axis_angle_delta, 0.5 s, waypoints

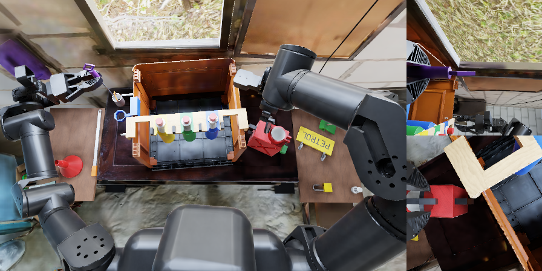R 445 -215 306, -3 -7 -100, 91 -42 0, 28. L 552 366 372, 34 -94 -1, -94 -34 0, 16. Camera 150 -1 1049, 28 1 -96, 0 -100 -1

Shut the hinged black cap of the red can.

right position: -0.1 -0.2 -3.2; rotation: -0.11 -0.98 0.19 0.3; gripper: 0.0
left position: 0.6 -3.9 0.7; rotation: -0.01 -0.07 -1.00 1.0; gripper: 0.0
